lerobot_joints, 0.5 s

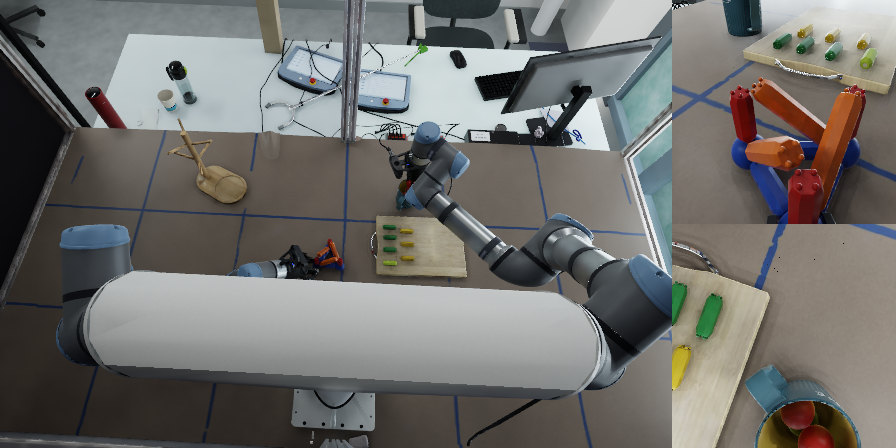R joints 55 -41 65 -83 125 -64, 701 -250 127, 0 0 -100, 94 34 0, 33. L joints -19 -113 -77 -173 -85 -20, 400 90 20, 39 -67 -63, -86 -50 0, 34. Camera -144 5 1489, 44 1 -90, 4 -100 1
{"right_j1.pos": 55.0, "right_j2.pos": -41.4, "right_j3.pos": 64.7, "right_j4.pos": -82.8, "right_j5.pos": 124.9, "right_j6.pos": -64.4, "right_grip.pos": 38, "left_j1.pos": -19.0, "left_j2.pos": -113.3, "left_j3.pos": -77.0, "left_j4.pos": -172.6, "left_j5.pos": -85.1, "left_j6.pos": -20.2, "left_grip.pos": 39}

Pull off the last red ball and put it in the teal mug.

{"right_j1.pos": 54.3, "right_j2.pos": -41.4, "right_j3.pos": 62.7, "right_j4.pos": -80.5, "right_j5.pos": 124.6, "right_j6.pos": -63.8, "right_grip.pos": 0, "left_j1.pos": -18.9, "left_j2.pos": -113.1, "left_j3.pos": -77.1, "left_j4.pos": -172.3, "left_j5.pos": -85.2, "left_j6.pos": -20.2, "left_grip.pos": 0}
